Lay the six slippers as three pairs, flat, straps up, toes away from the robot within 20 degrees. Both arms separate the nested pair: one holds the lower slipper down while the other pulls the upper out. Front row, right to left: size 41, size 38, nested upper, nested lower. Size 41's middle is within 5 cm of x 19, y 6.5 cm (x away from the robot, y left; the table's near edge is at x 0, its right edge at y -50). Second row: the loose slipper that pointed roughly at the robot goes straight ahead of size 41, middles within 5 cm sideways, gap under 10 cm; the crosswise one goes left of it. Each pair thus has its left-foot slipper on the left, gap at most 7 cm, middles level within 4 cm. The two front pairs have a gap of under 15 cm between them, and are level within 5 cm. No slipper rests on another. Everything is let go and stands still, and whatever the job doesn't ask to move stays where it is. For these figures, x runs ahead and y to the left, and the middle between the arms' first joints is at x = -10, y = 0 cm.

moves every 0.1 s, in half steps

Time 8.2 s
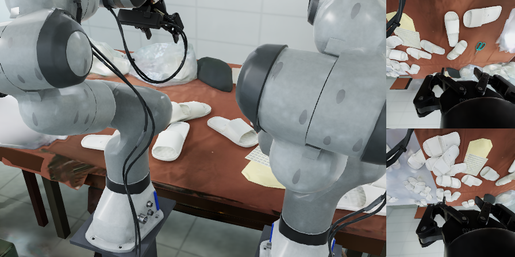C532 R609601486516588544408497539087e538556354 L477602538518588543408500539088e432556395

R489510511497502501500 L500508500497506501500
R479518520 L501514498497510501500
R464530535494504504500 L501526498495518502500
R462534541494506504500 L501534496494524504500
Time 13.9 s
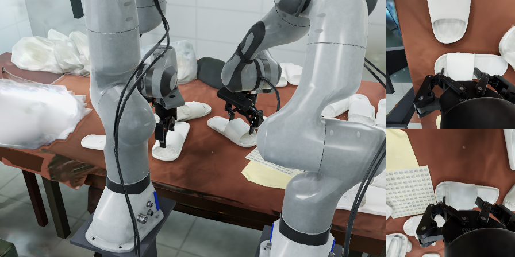C532 R542691549492600506428490569087e569549462 L476691531500600500529500596088e462532472

R499518502 L502516501
R499510504501500498460 L502508501500502500460
R500504504501500498460 L500502500500502500460
R501500503501500498460 L500498500500500500460
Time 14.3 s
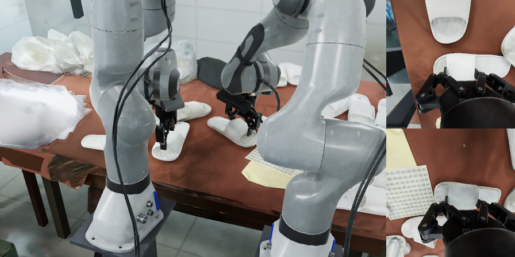C532 R541693550493600506428491569073e569550463 L476694531500600500530500595073e468533474

R503502499501500498460 L501500498500500500460
R503502499501500498460 L503500499500500500460
R503502499501500498460 L501500498500500500460
R503502499500500500460 L507496483500500500460
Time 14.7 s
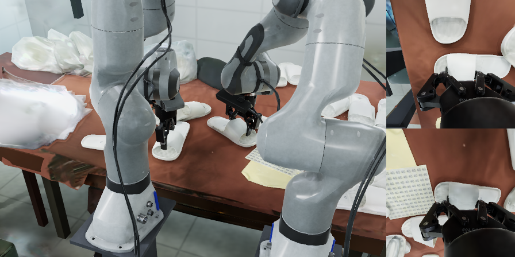C532 R541693550493600506428491569068e568550463 L476693531499600500530500595069e466533473

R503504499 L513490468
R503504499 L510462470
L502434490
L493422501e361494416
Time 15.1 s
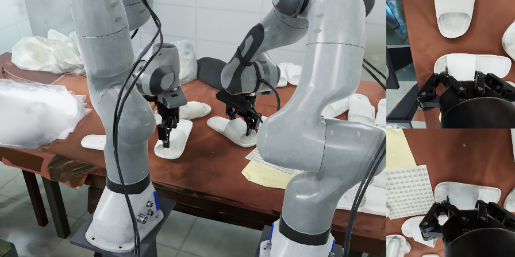C532 R541693550493600506428491569068e568550463 L479689527500600499530500595068e452531468

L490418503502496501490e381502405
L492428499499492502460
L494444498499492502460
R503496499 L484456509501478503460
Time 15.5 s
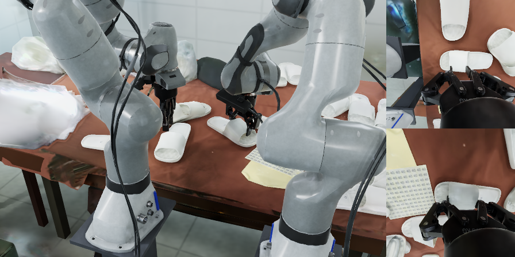C532 R541693550493600506428491569068e568550463 L477672528501600500523500597040e432532450

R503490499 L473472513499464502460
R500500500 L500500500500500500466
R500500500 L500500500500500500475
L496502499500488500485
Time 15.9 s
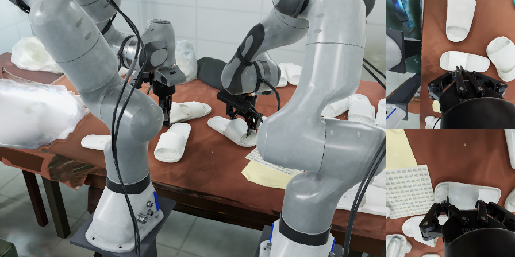C532 R542692550493600506428491569067e568550463 L475671529501600500513500599004e431533448

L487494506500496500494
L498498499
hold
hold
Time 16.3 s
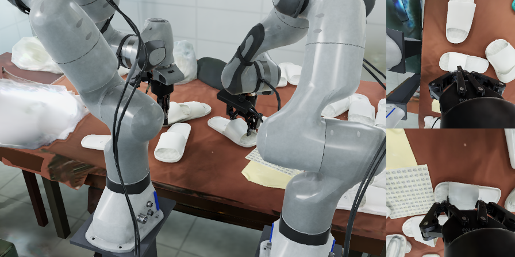C532 R542692550493600506428491569067e568550463 L475670529501600499512500599001e431533447

hold
hold
L503506499501504503540
L506514500501510503540
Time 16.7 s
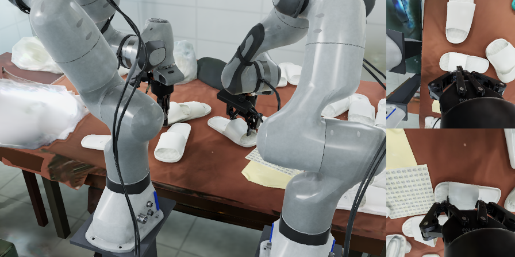C532 R542692550493600506428491569067e568550463 L475671529500600499515500599008e431533448

L513522501501514503540
L510524502500512500540
L508518501500510500540
L506514502500508500540
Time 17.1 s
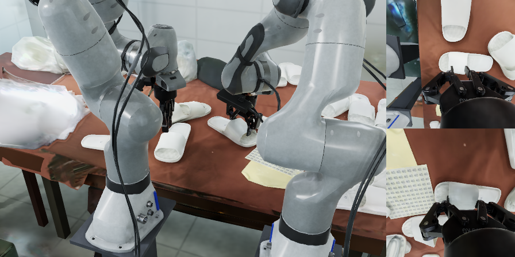C532 R542692550493600506428491569067e568550463 L477675529500600500523501597043e435531453

L508512501500506500540
L506514502500504500540
L504514501500504500532
L502512501500504500523
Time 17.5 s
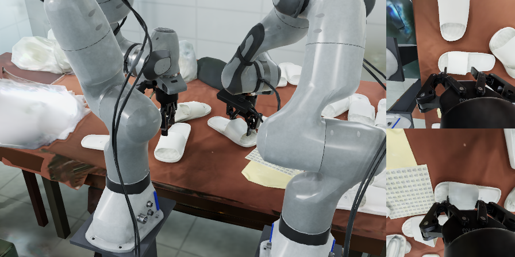C532 R542692550493600506428491569067e568550463 L478678529499600499526501596079e438531457

L502506501501502498514
L502502501501500498505
hold
hold
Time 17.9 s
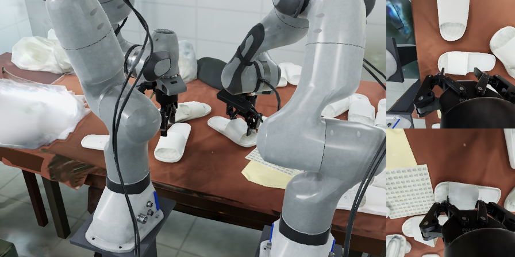C532 R542692550493600506428491569067e568550463 L478679529500600500527500596088e440531458

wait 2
L503516499
L503532499
L500550500
L501554503
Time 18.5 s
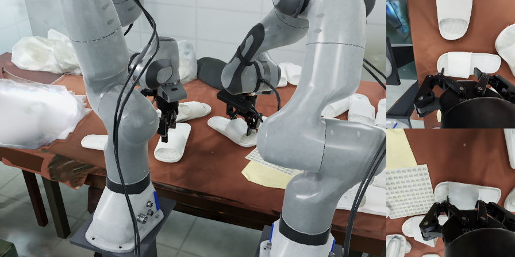C532 R542692550493600506428491569067e568550463 L478686528500600500527501596088e448531464

L499546502
L501536503
L502524501
L499518502
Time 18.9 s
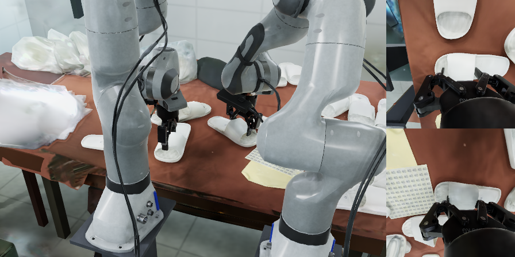C532 R542692550493600506428491569067e568550463 L478693529500600500527500596088e463532471

L499508502500502500460
L501502503500502500460
L499498502500500500460
L500500500500500500460
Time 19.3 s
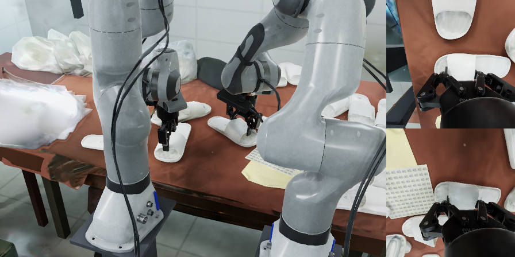C532 R542692550493600506428491569067e568550463 L478693529500600500527500596069e466532472

L500500500500500500460
L501500498500500500460
L496490488500500500460
L492480477
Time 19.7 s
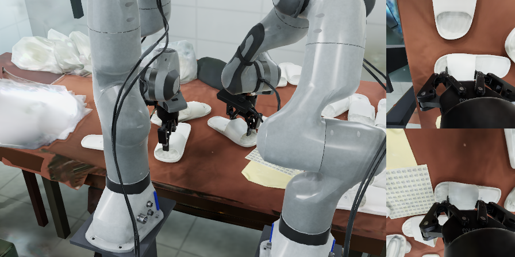C532 R542692550493600506428491569067e568550463 L478693529499600500528500596068e465532472

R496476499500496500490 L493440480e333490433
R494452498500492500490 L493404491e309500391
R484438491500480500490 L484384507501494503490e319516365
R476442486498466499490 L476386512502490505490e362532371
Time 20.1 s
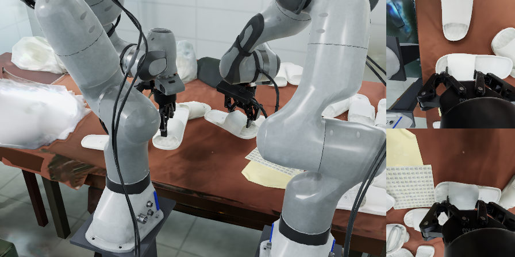C532 R539683549493600506420491560067e568545458 L476674527501600500525500597063e431533453

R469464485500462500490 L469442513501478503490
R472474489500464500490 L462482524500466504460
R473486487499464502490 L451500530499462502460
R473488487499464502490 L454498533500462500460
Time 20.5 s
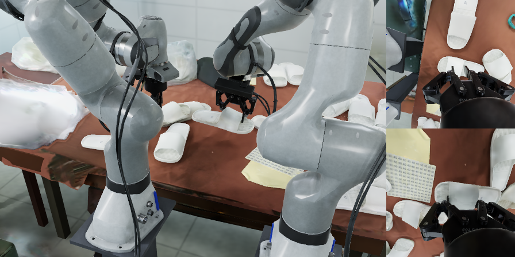C532 R533677546491600503407491534068e567542454 L468669532500600500500500600030e426535445

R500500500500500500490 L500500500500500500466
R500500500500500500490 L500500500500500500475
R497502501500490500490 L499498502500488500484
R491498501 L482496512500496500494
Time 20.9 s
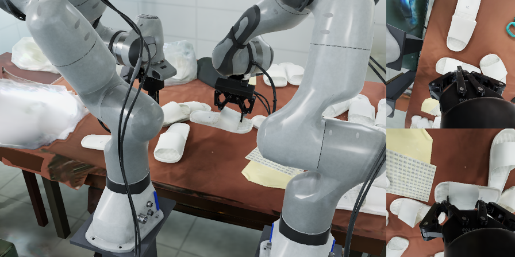C532 R532677545491600502406491531068e567542454 L466669533500600500496500600000e427534445

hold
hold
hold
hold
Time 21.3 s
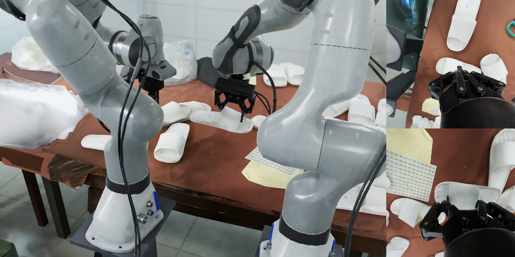C532 R532677545491600502406491532068e567542454 L467669532500600500496500600000e427534445

L506506496504506500540
L515512491508512501540
L528520483517520500540
L531522482520522499540
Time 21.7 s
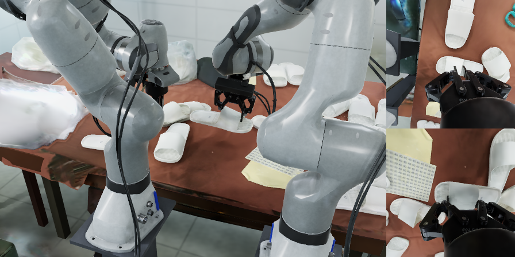C532 R532677546491600502406491532068e567542454 L470671531500600505506495600021e427534445

L519516486513514499540
L513514490509512499540
L514512497511514500540
L517518490509512499540
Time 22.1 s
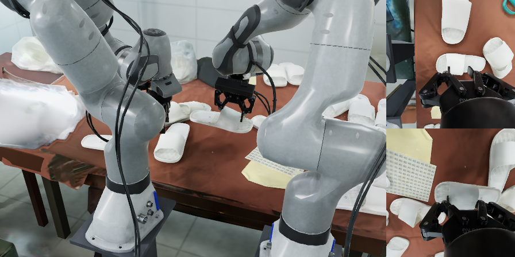C532 R532677546491600502406491532068e567542454 L474674529503599514517486598056e429533445

L512514492509508499532e488504513
L508506497507506499523e470510511
L506508496505506498514
L503512497503506499505
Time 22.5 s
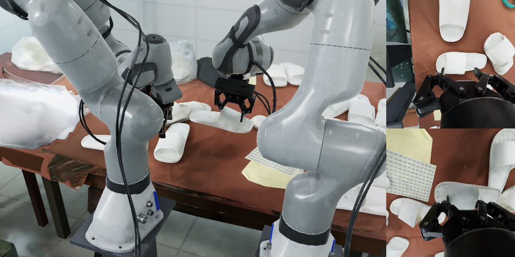C532 R532677546491600502406491532068e567542454 L476677527504598518522481596088e427534448

L508514497
L508512497503504499500
L504504500
hold
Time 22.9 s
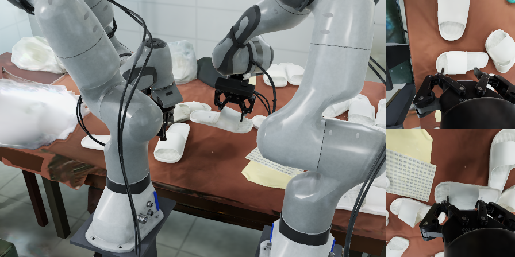C532 R532677546491600502406491532068e567542454 L477679527505598519524480595088e430533451

hold
hold
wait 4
L501516503
L501532507
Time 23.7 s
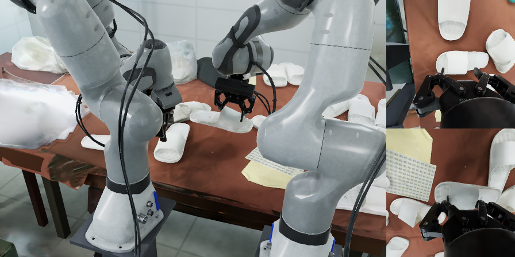C532 R532677546491600502406491532068e567542454 L477680526506598519524480595088e433533454

L504544512
L505538515
L503530510
L500518506
